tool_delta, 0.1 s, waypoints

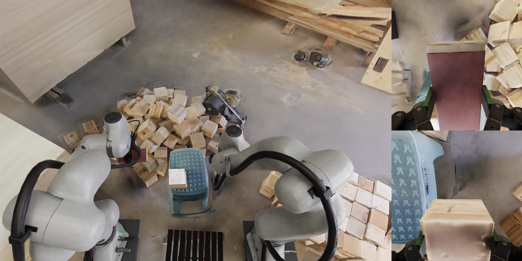R 164 1154 535, -4 100 3, 99 4 15, 85. L -310 1080 538, 0 100 0, -11 0 99, 71. Camera 1244, 2 84 54, 100 -2 0

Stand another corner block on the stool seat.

R498463493500501497460 L501501500500499499459
